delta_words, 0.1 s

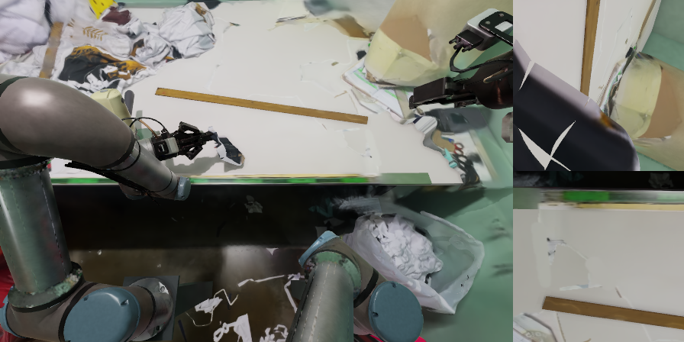R 354 337 308, -1 88 48, -100 -1 -2, 87. L -143 627 417, 89 18 43, -3 -90 44, 10. Camera 771, 2 91 42, 100 -2 0

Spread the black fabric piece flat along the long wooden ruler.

R right 0 open 1 L right 31 up 32 near 2 tipaway 6 tipleft 4 close 10
